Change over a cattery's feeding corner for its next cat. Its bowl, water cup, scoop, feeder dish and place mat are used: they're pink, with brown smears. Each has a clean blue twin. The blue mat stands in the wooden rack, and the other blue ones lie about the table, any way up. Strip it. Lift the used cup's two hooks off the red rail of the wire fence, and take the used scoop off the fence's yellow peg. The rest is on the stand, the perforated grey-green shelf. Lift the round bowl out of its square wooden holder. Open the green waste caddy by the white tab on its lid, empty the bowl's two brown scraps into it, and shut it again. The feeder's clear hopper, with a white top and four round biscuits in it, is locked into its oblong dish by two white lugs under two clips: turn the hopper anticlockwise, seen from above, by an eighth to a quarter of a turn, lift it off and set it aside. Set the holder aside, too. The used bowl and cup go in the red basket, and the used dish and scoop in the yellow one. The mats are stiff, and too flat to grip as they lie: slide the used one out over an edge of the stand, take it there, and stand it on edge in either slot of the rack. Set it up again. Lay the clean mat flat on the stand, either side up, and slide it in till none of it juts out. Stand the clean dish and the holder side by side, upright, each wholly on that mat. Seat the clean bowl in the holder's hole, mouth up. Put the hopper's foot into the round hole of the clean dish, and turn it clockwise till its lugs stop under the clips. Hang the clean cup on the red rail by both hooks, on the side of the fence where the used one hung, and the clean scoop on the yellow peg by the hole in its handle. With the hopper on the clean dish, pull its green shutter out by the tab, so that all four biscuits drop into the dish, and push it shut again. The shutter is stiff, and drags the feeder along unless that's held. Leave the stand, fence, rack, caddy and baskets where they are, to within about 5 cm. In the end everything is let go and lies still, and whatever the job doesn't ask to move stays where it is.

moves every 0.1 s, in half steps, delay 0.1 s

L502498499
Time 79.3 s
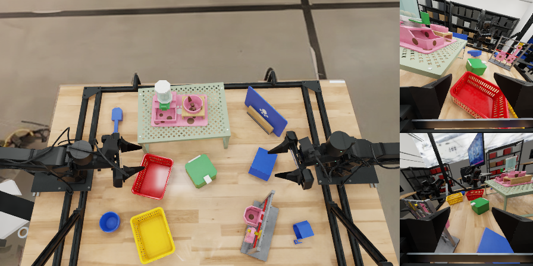C565 R559714319402514485489525596080 L456721329595527515522477405080

L506490498
L509482495501502498500
L514472492503506497500
L521464487503508497500
L528456483503508497500
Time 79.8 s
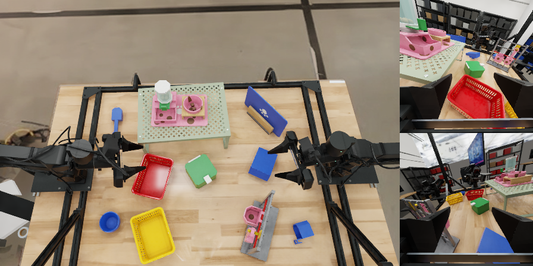C565 R559714319402514485489525596080 L458717328596526513519477405080

L536454479505510496500
L544450479505510494500
L553446474504512493500
L562448469505512494500
L569450465507514494500
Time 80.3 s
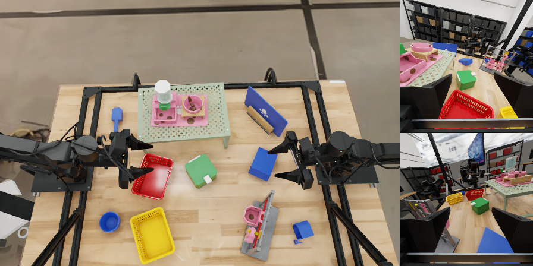C565 R559714319402514485489525596080 L469706323597523505510480403080

L578454460506514492500
L585460456506514492500
L590468452508514491500
L593478448508516491500
L594488443505516490500
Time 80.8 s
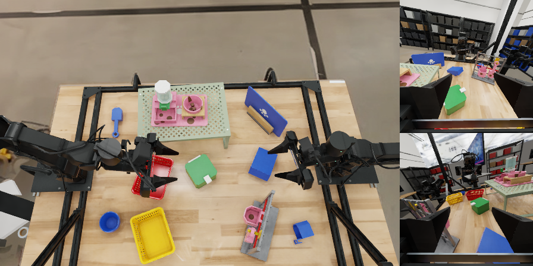C565 R559715319402514485489525596080 L490697312598518494497486401080

L595498441506514492500
L594510437506514492500
L591520435507514489500
L583532436505514490500
L577540436505514490500
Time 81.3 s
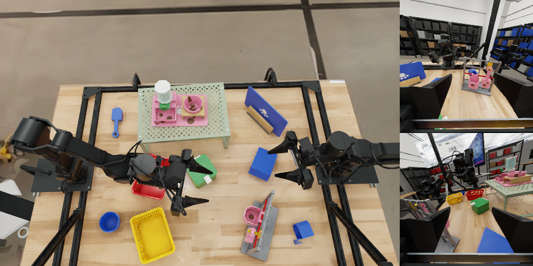C565 R559715319402514485489525596080 L513700296598511482483491402080

L569546436506514492500
L561552438506512492500
L551556441504510493500
L543558448504510493500
L534552452504510493500
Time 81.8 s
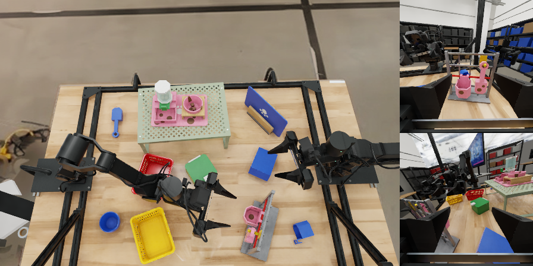C565 R559715319402514485489525596080 L528713281596505471472497404080

L527550459504508493500
L520546469503506495500
L514538475503504495500
L509526481
L505516488
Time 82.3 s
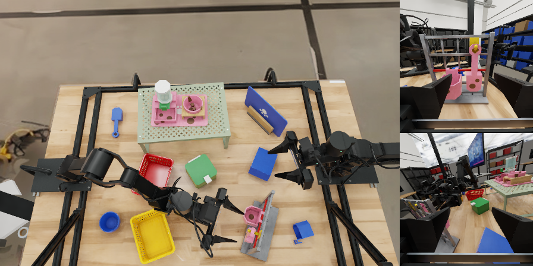C565 R559715319402514485489525596080 L533725272594502465465501406080

L503504497
hold
hold
hold
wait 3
L504498499500502500481
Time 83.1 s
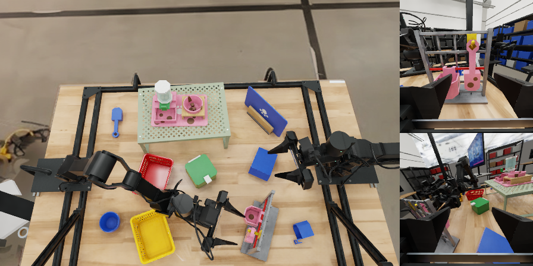C565 R559715319402514485489525596080 L533726271594502465465501406080

L505498496500502500481
L509494495499500498466
L511494495499498498476
L519494492499500498482
L525496493500500500494
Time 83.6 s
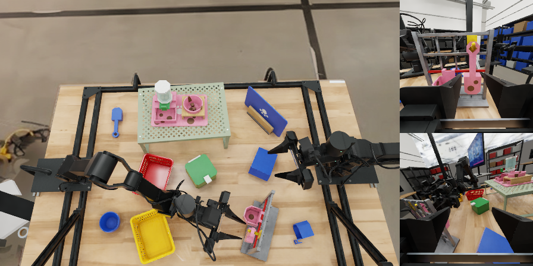C565 R559715319402514485489525596080 L536725270594500465465501406040

L524496491
L522498491
L513498494
L505498496499500498463
L500500500500500500463
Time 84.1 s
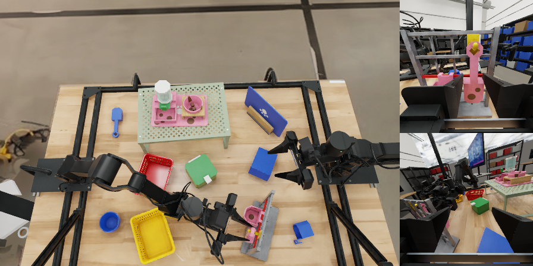C565 R559715319402514485489525596080 L540724269594501465465501406030

L500502500500500500476
L500500500500500500486
L500500500500500500487
L501498502500500500487
L496494499
L495490504
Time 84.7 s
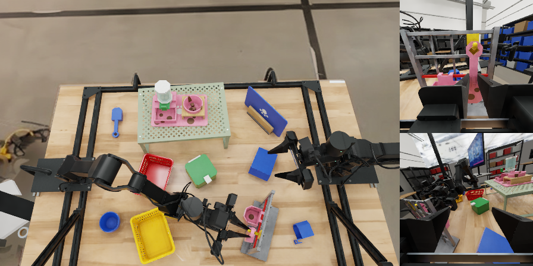C565 R559715319402514485489525596080 L540725268594500465465501406014

L488490503
L485496505
L483502507
L485502506
L489500505
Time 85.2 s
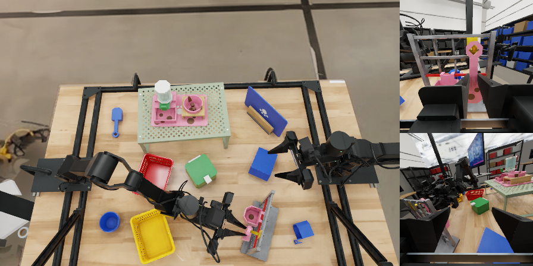C565 R559715319402514485489525596080 L537724270594501465465501406014

L491500505
L492498507
L491498505
L490498503
L490500503
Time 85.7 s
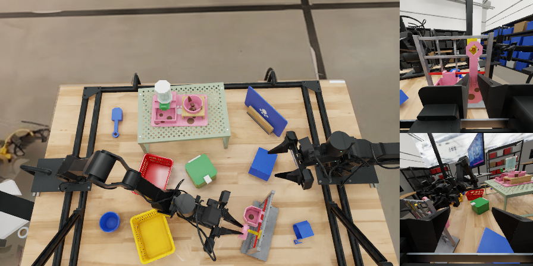C565 R559715319402514485489525596080 L535723271594501465465501406014

L491498505
L491498505
L490498503
L490496503
L490494503
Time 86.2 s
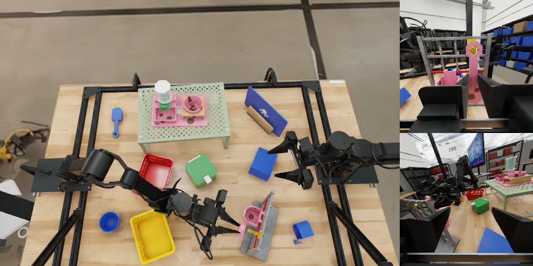C565 R559715319402514485489525596080 L533723271594501465465501406014

L490496503
L492498502
L496498501
hold
hold
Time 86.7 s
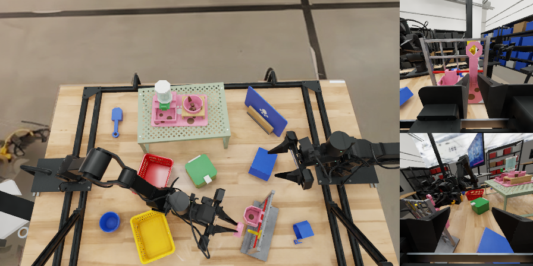C565 R559715319402514485489525596080 L531722272594501465465501406014

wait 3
L485494500507502508490
L475484499515506514490
L470482496517508516490
L472490496517508516490
L472490498515506516490
L479492500512504511490
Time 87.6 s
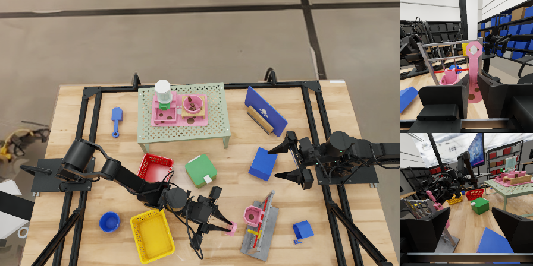C565 R559715319402514485489525596080 L525719272591516461460507409014

L479496498512506511490
L474498497515508514490
L477498499514506513490
L477498499514506513490
L473500500515506516490
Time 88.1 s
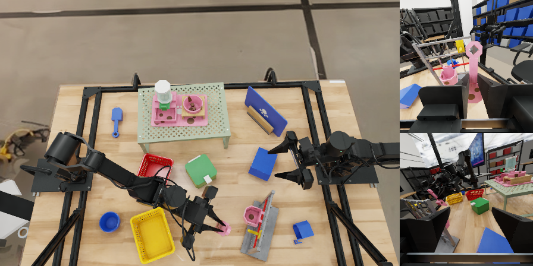C565 R559715319402514485489525596080 L519718271586530459454512412014

L477500499512504513490
L477500499514506513490
L474500497517508514490
L479502498514506513490
L477502499512506513490
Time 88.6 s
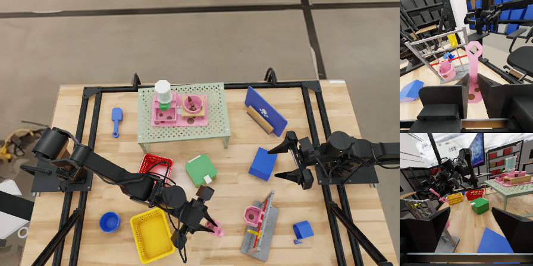C565 R559715319402514485489525596080 L513718271579546459447517417014

L472502498515506514490
L477502499514506513490
L477504499514506513490
L475502499515506514490
L479502500512506513490
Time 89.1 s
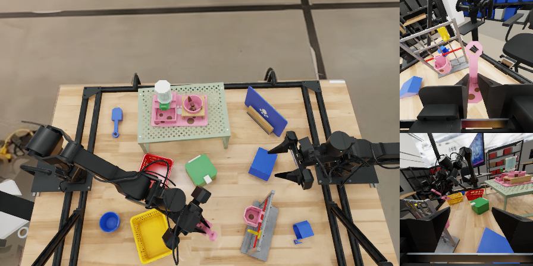C565 R559715319402514485489525596080 L507719270570559461440519422014

L477504499512506513490
L472504498515506514490
L477504500514504511490
L477502499514506511490
L475506499515508514490
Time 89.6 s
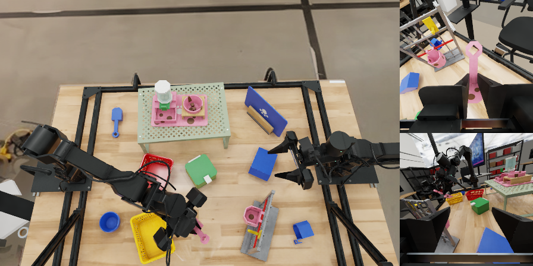C565 R559715319402514485489525596080 L501720270561571465434521428014

L479502498512506513490
L477506500512506513490
L473508500515506514490
L477506499514506513490
L477506500514506513490
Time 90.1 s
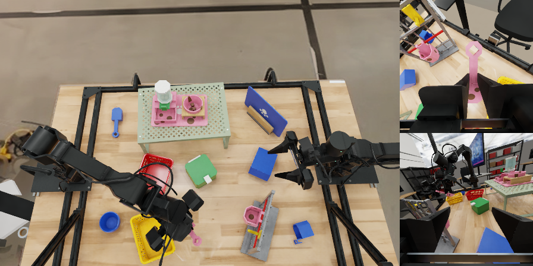C565 R559715319402514485489525596080 L495721270550582470427520434014

L475508501515506514490
L477508499512506511490
L477508499512506511490
L475508499515506514490
L477508500514506513490
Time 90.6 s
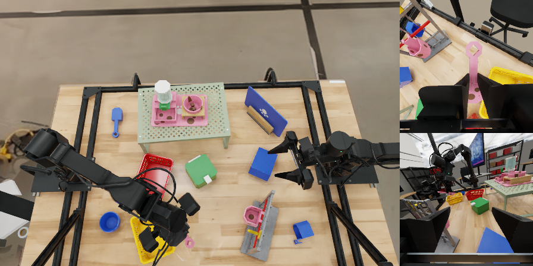C565 R559715319402514485489525596080 L489723270539589477422519440014

L479508500514506511490
L475510501514506513490
L477508500512506513490
L479508498512506513490
L477510500515506514490
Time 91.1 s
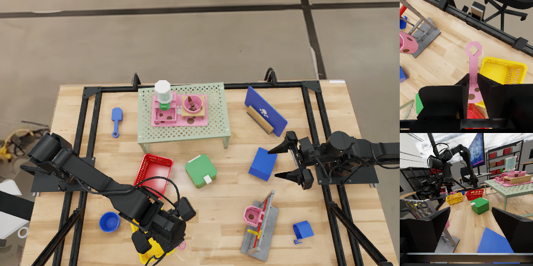C565 R559715319402514485489525596080 L483725270527595486417516447014

L479510500514506511490
L477510500514506511490
L475512499514506513490
L479510500512506511490
L481512499512506513490
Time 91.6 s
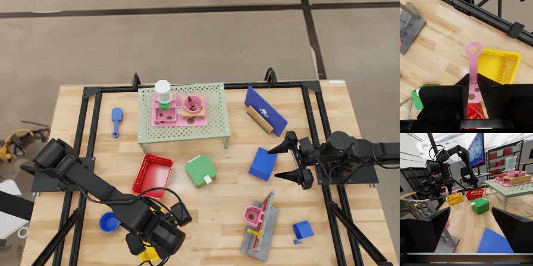C565 R559715319402514485489525596080 L477728269516599496413512453014

L477514499515506514490
L480510502512504511490
L477512500512506511490
L477512500514506513490
L479510500512506511490
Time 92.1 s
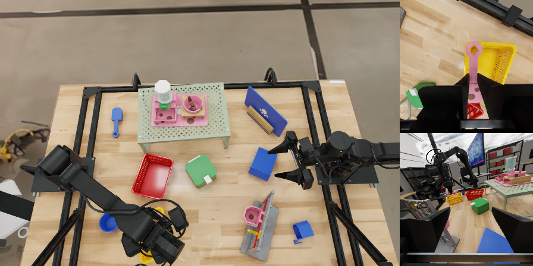C565 R559715319402514485489525596080 L472731269506600505410507458014

L477510500512506511490
L477512500512506513490
L480510502512504511490
L480514502512504511490
L479518500512506511490
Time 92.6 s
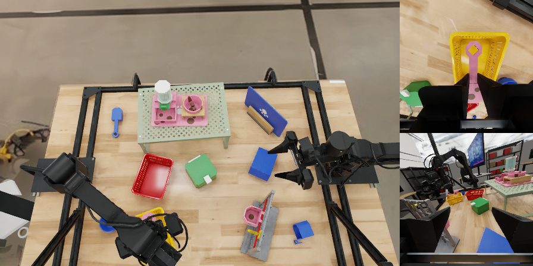C565 R559715319402514485489525596080 L466734270495599516407502463014

L485514500509504508490
L494518500
L502524499
L502524501
L500520500
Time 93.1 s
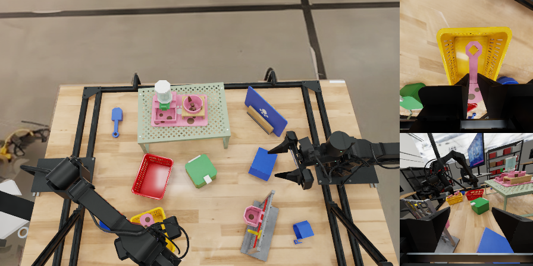C565 R559715319402514485489525596080 L463738269491598520406499465014

L502520499
L500524500
L500514500
L500512500
L502514499
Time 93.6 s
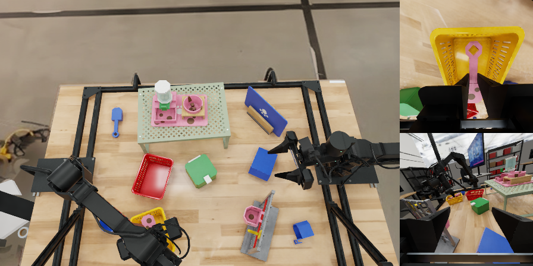C565 R559715319402514485489525596080 L463743269491598520406499465014

L502518499
L500518500
L501512502
L500510500
L500510500
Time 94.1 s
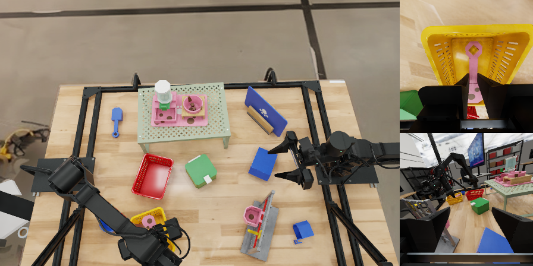C565 R559715319402514485489525596080 L463746270491598520406499465014

L500512500
L502510499
L500510500
L500508500
L500510500
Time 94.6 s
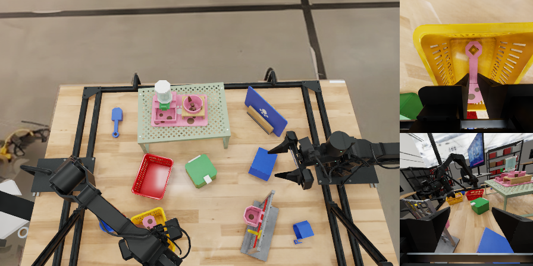C565 R559715319402514485489525596080 L463749270491597520406499465014

L500508500
L500508500
L500508500
L501510502
L500510500
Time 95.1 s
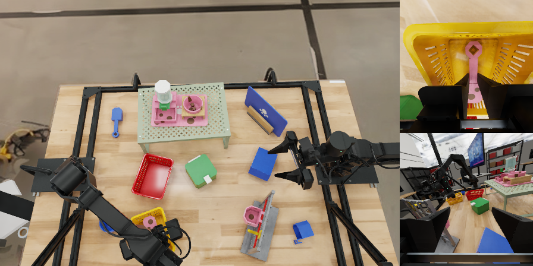C565 R559715319402514485489525596080 L463751270491598520406499465014

L500508500
L500504500
hold
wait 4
L500502500500500500516
L500502500500500500516
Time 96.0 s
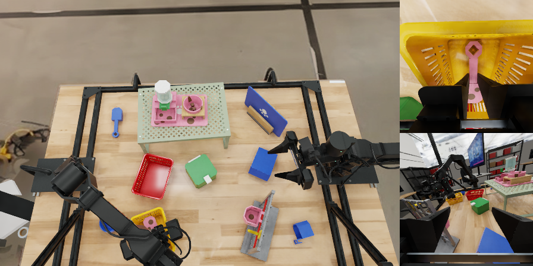C565 R559715319402514485489525596080 L463752270491598520406499465015

L501500502500500500514
hold
hold
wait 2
L500476494
L503454489
